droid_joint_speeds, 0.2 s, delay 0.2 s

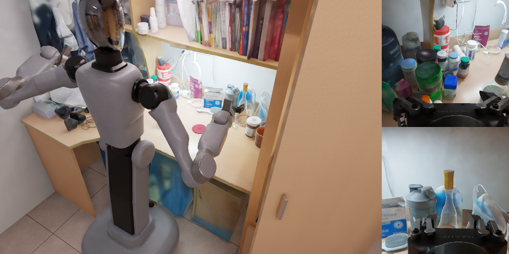R joints -91 42 42 116 48 -15 5, 532 -382 228, 97 8 -24, 8 -100 0, 57. L joints 142 -53 -112 -121 -52 35 51, 300 463 299, 75 -30 -59, -36 -93 1, 102. Camera -751 -832 1103, 67 40 -62, 51 -86 0

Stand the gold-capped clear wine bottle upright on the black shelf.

[0.15, -0.01, -0.10, -0.05, 0.00, -0.04, 0.02, 0.45, 0.00, 0.00, 0.00, 0.00, 0.00, 0.00, 0.00, 0.00]
